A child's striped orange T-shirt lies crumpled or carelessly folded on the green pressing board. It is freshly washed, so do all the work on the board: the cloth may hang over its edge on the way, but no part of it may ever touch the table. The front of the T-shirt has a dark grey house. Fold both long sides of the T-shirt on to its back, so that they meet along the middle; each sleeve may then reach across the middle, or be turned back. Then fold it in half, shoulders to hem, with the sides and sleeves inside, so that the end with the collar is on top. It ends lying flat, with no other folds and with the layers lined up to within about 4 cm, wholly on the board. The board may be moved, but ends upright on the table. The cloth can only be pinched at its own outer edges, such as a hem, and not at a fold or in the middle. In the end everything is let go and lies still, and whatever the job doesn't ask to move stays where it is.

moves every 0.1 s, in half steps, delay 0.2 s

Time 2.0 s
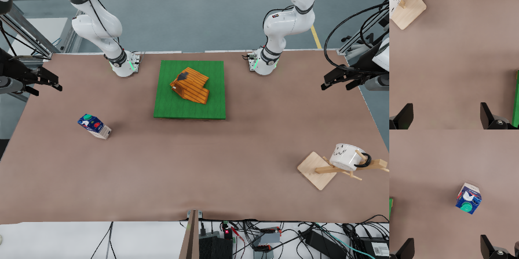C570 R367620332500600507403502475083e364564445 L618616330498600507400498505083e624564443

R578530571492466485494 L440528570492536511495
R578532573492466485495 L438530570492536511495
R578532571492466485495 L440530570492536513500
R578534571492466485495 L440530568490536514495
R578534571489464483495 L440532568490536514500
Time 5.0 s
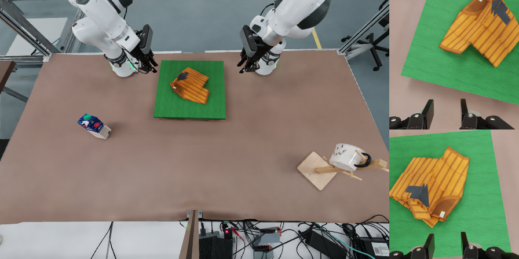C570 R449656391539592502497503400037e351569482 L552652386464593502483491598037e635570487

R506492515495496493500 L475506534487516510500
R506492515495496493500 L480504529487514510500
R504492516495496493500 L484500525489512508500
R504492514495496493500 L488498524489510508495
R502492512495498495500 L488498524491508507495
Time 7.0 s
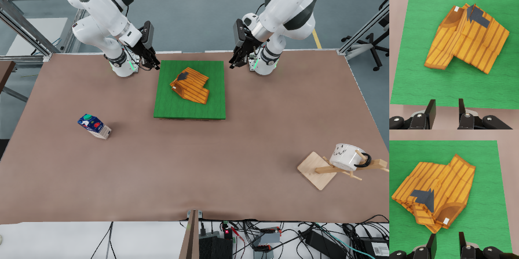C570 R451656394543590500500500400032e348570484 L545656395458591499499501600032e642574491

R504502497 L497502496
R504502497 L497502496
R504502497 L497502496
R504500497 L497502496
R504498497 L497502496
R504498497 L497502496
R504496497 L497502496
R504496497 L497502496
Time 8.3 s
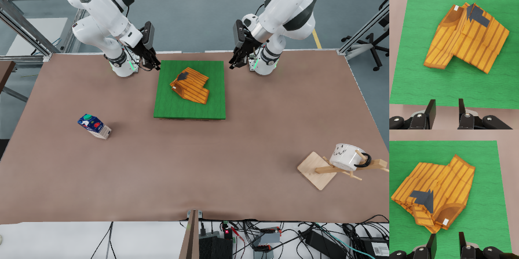C570 R452656394543590500500500400032e349570484 L545656394458591500499500600032e641573491

L498496498
hold
hold
hold
hold
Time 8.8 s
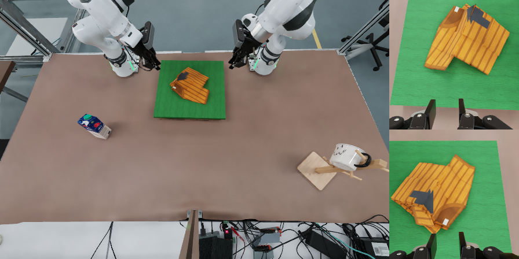C570 R452656394543590500500500400032e349570484 L544656394458591500500500600032e640572489

L493512495500502498500
L482524491500504498500
L465544481499508496500
L448562476499512494500
L435568474501514494500
L427574473501516496500
L423574473501518496500
L423574471501518496500
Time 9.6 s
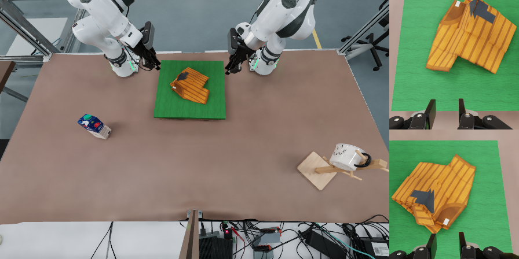C570 R451656394543591500500500400032e349570484 L538665389461592501506502600032e634568479

L438556481502514498500
L438554481502512498500
L438556479502514498500
L434562476499516496500
L445550482499514496500
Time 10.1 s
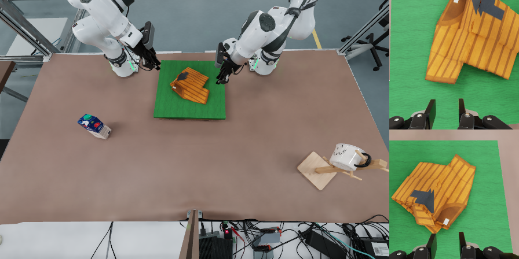C570 R451656394543591500500500400032e349570484 L528677384463593505514500599032e623564461

L442556479499514496500
L442558477497514494500
L437564471497516494500
L448552480497512496500
L448550480497510496500
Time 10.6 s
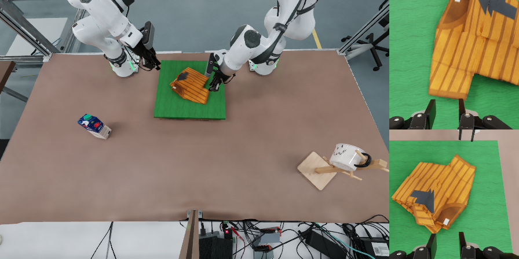C570 R451656394543591500500500400032e349570484 L518688380465593508522499598032e613565446

L453544481497508496500
L455538483496506499500
L457532486
L462526492
L469520495497504496500
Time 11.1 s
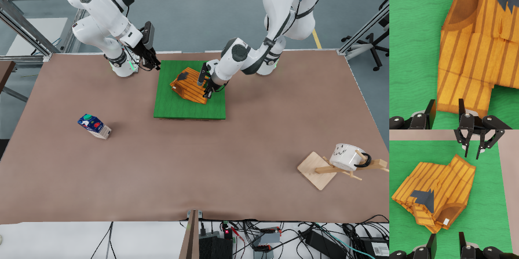C570 R451656394543591500500500400032e349570484 L511697376466594510525499597032e606569434

L475514496
L477510497
L479508497
L480508499
L480510499
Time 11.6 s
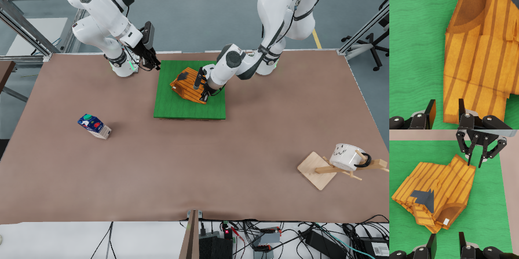C570 R451656394543591500500500400032e349570484 L507701374467594511528499596032e602571429

L482508501
L486504502
L490500504
L492496503
L494494503
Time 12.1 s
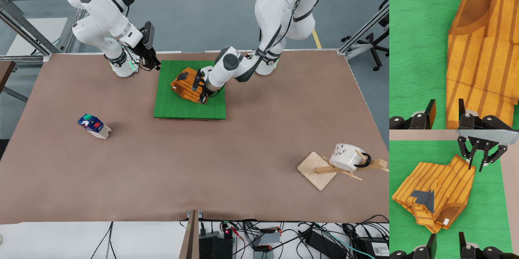C570 R451656394543591500500500400032e349570484 L505703373467594511528499596032e600572427

L495494505
L499496504
L502496502
L504498499
L506498499
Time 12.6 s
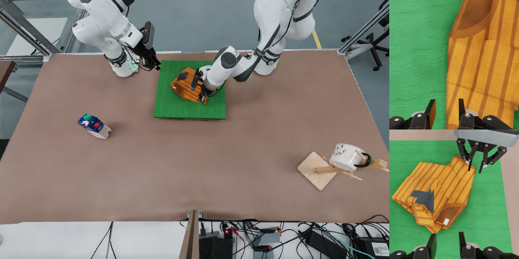C570 R451656394543591500500500400032e349570484 L504702374467594510527500596032e600573427

L506498499
L504498501
L504498501
L504498501
L504498501
L504498501
L504504501
L505510503
L505524503
L505536503
L503536504
L501540504
L496540503
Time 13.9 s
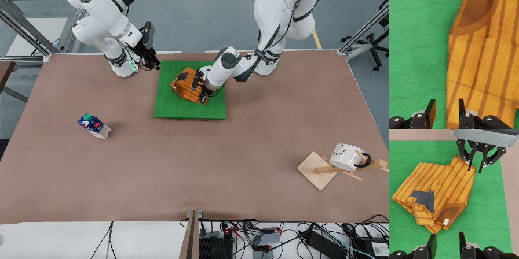C570 R451656394543590500500500400032e349570484 L505704374468594509527500596032e600573427

L496540503
L494536503
L494534503
L494534503
L494532503
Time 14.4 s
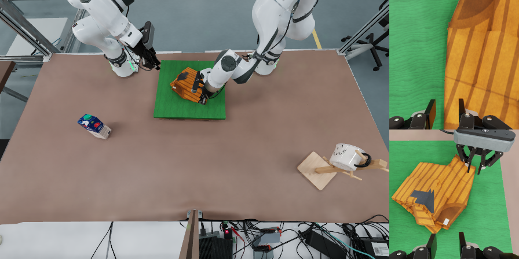C570 R451656394543590500500500400032e349570484 L505708374468594509526500597032e598574425

L494530503
L494528503
L492524503
L492520503
L492516503
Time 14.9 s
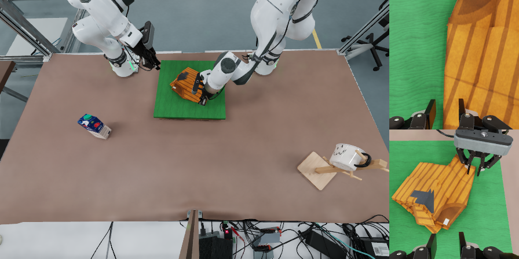C570 R451656394543590500500500400032e349570484 L506711374468594509525500597032e597575423

L492514503
L492514503
L494514503
L494510501
L496506499
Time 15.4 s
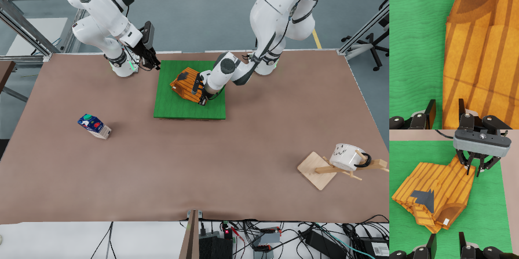C570 R451656394543590500500500400032e349570484 L505712374468594509527500596032e597576423

L496502499
L498502498502500502491
L498502498502498502491
L498502498502498502491
L501504496
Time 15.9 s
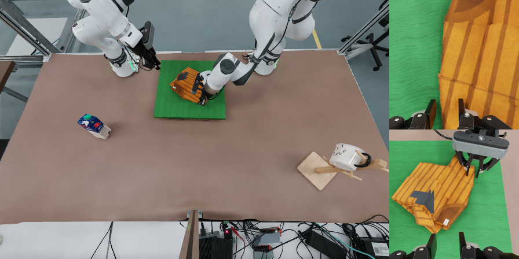C570 R451656394543590500500500400032e349570484 L505713375468594509528500596024e597576422

L501504496
L501504496
L501504496
L502504498
L502504498
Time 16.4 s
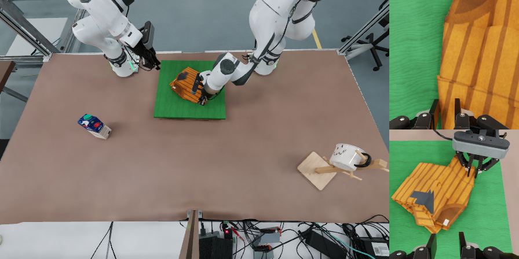C570 R451656394543590500500500400032e349570484 L504713374467594509527500596023e597576422

L502504498
L502504498500500500477
L502504500500500500477
L502504500500500500478
L507508503500502498485
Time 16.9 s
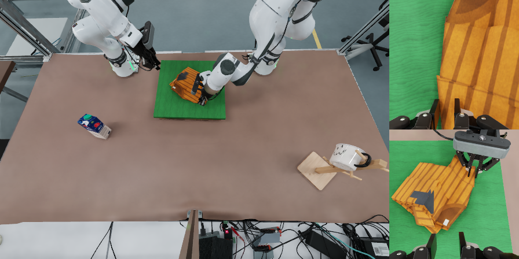C570 R451656394543590500500500400032e349570484 L504712374467594509527500596014e597576422

L507506503500502498488
L507506503500500498488
L507506503500500498488
L507504503
L507504503
L507504503
L507504503
L507504503
L507504503
L507504503
L507504503
L507504503
L507504503
L507504503
L507504503
L507504503
L507504503
L507504503
L507504503
L507504503
R491492495501496496500 L505488505
R483484493503494491500 L505474507
R457460486505484481508 L502432512
R438440481508474470508 L500392516
